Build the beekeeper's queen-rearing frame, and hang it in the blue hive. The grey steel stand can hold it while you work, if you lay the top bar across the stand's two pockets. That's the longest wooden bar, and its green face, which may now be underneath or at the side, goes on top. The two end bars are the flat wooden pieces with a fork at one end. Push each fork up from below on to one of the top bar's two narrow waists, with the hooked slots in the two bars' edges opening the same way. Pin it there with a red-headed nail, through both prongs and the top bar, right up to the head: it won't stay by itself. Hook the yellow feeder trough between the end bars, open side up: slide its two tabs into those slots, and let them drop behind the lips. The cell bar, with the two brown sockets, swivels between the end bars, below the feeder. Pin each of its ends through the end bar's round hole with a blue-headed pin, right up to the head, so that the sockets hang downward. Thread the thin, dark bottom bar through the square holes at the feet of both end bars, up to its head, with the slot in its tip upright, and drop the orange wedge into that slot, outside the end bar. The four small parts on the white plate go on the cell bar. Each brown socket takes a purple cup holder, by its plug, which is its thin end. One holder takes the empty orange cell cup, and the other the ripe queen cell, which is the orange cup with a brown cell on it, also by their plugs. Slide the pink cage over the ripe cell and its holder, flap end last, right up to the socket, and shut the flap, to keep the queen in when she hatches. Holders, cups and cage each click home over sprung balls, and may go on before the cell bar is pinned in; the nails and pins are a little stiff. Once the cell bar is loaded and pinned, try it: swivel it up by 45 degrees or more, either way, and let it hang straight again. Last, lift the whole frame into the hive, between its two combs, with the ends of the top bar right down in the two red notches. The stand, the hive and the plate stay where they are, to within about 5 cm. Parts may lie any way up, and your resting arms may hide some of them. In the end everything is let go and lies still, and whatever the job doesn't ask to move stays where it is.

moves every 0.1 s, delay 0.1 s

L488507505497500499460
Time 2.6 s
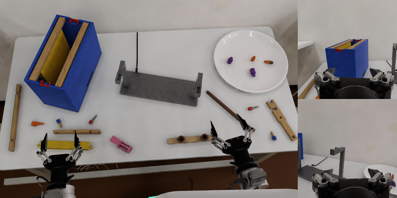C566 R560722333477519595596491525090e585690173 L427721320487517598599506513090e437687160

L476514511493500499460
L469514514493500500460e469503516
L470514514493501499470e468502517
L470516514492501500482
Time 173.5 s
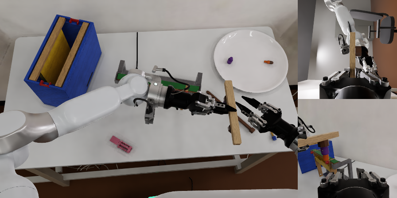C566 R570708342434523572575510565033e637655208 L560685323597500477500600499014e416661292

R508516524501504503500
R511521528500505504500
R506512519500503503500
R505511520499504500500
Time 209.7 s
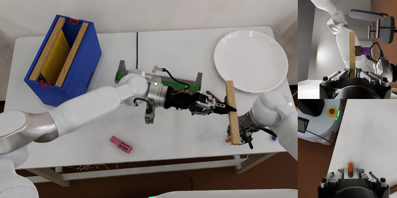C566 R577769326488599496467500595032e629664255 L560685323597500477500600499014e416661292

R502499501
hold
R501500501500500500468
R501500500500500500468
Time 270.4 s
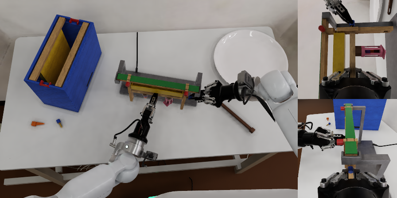C566 R535736356424563514519500598013e618677259 L507735363536492593502600508014e416701246

R497500500491500502490
R496499500490500502490
R496499501498499501490
R496499501506499500490
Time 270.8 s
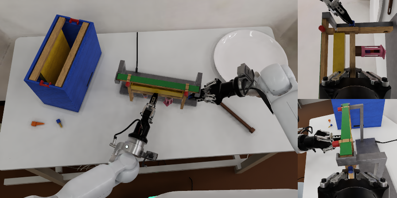C566 R534736356423563508519511598013e615677263 L507735363536492593502600508014e416701246

R498501499509500498490
R501501499509500498490
R501501499509500498490
R500501499509500498490
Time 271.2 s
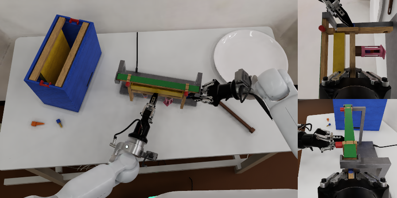C566 R533736356424563516518497598013e617678259 L507735363536492593502600508014e416701246

R500500498510500498490
R500499498509500498490
R500499498501499500490
R500499498494499502490
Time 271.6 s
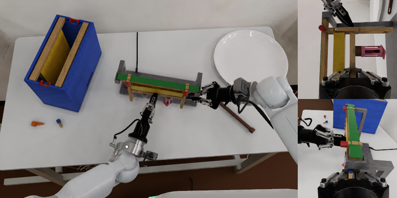C566 R533736356425563522518487597013e619678255 L507735363536492593502600508014e416701246

R498499500491500503490
R497499501490500502490 L498500501
R496498501491500502490
R496498501491500503490
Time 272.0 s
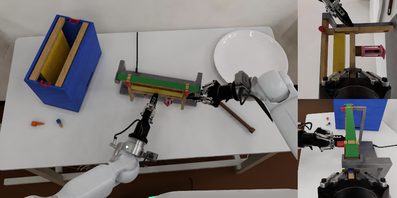C566 R533736356424564515518499598013e617678259 L507735363536492593502600508014e416701246

R496498500491499503490
R496498501491499503490
R496498501498500501490
R496499501506500499490
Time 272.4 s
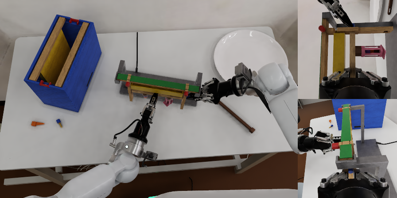C566 R532736356423563507518511598013e614678264 L506735363536492593502600508014e416701246

R497499499510499499490
R498498498510499500490 L502500499
R499498498509499500490e509497489 L503500499
R500498498509499499490e509497489 L503500498
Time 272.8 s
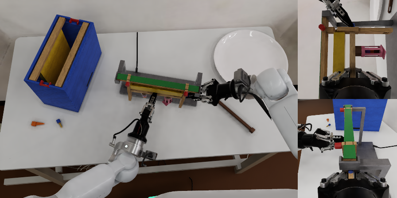C566 R532736357423563515518498598013e616678260 L506735364536492593502600508014e416701246

R500498498509499498490 L502501498
R499499498509499499490 L502500499
R499499499502500501490
R499499499494500502490
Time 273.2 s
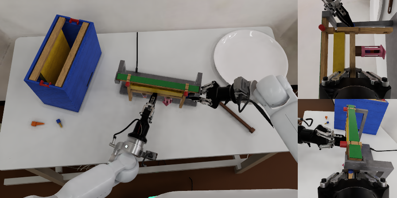C566 R532736357424562521517487598013e619677257 L506735363536492593502600508014e416701246

R498499500491499502490
R497498501491499502490
R496498501495500502490
R496498501
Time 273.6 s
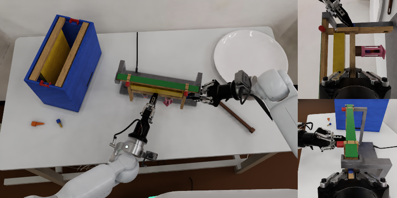C566 R533736356423563514517498599013e617677260 L506735363536492593502600508014e416701246

R497498501
R497498501
R497498500
R497498499
R500500500
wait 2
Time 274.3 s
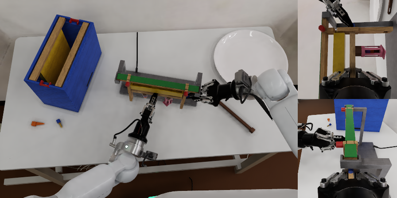C566 R532736356423562514517499599013e617677260 L506735363536492593502600508014e416701246

hold
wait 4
R500500500500500499514
R500500500500500499514
R500500500500500499511
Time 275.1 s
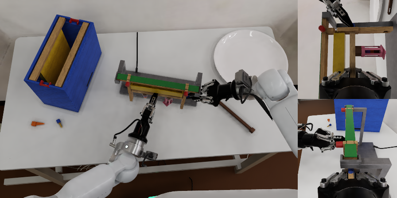C566 R532736356423562514517499599019e617677260 L507735363536492593502600508014e416701246

hold
hold
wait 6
R508496498
R516493497
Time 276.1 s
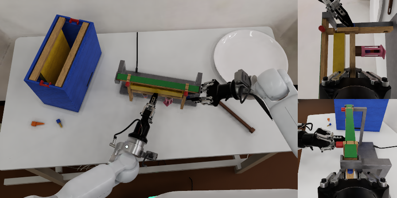C566 R532735356423563514517499599025e617677260 L507735363536492593502600508014e416701246

R526488495501501500500
R532485492502501499500
R529496484509503496500
R524508479515504493500
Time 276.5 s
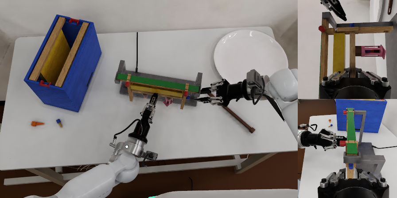C566 R542729355424562520519491598025e624672252 L507735363536492593502600508014e416701246

R520518468515503492500
R520519469515504492500
R519519469514504492500
R518519467514503492500
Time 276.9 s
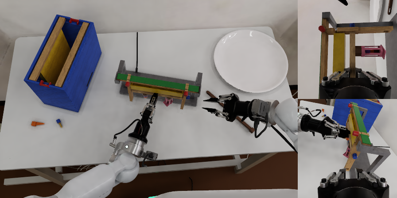C566 R547733347431561538522468592025e632667237 L507735363536492593502600508014e416701246

R518519468514503492500
R518520467514504491500
R515519469514504492500
R512518470514503492500e504486477
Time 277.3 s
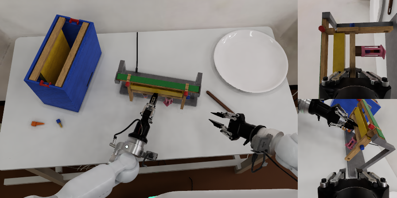C566 R553738338440556557523444579025e638657225 L507735363536492593502600508014e416701246

R507516477514503492500e499498480
R501513483514503493500
R493509492514503494500
R487506497515504494500
